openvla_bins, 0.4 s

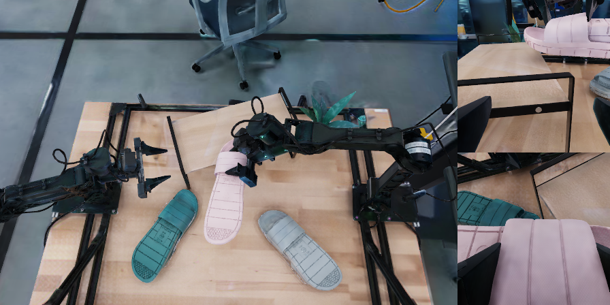R 7 29 877, -76 31 57, 14 -79 60, 66. L -196 36 933, 98 -14 15, 19 91 -37, 80. Camera 1031, 0 -42 -91

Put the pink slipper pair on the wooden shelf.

130 94 138 139 115 113 160 128 128 128 128 128 128 255
